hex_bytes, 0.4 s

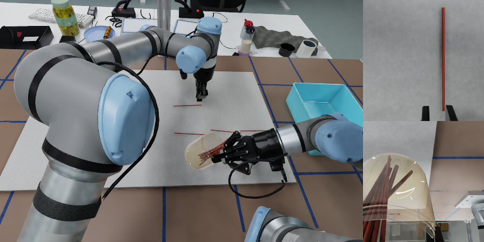R 138 543 293, -86 50 -6, 6 -1 -100, 4. L 118 639 630, 1 100 -1, -10 1 100, 18. Camera 711, 6 79 62, 100 -7 0

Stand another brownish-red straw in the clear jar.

800800800800800800FFF8007FD7FA800800800CAD
